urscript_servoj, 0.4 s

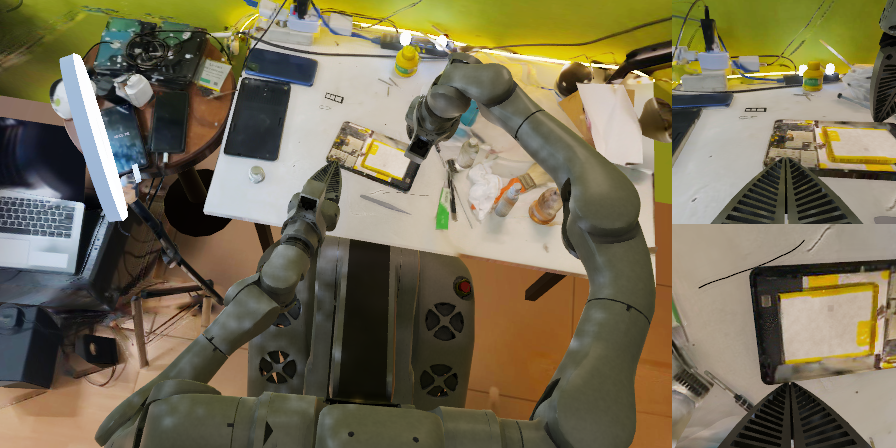R joints -1 -24 -100 -60 -18 27 60, 649 -87 19, 22 7 -97, 35 92 15, 0. L joints 96 33 26 -121 -31 24 25, 571 89 18, 90 -22 -37, -24 -97 0, 0. Camera -24 49 1215, 36 2 -93, 8 -100 1
servoj([-0.0134, -0.4236, -1.7415, -1.0531, -0.3182, 0.4681, 1.0446]) # right
rq_move(255) # right
servoj([1.6800, 0.5701, 0.4613, -2.1181, -0.5481, 0.4194, 0.4423]) # left
rq_move(255) # left

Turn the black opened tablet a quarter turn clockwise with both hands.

servoj([-0.0476, -0.4829, -1.6907, -1.2066, -0.1866, 0.1090, 1.1727]) # right
servoj([1.5734, 0.5439, 0.4441, -2.0121, -0.5767, 0.4444, 0.3863]) # left
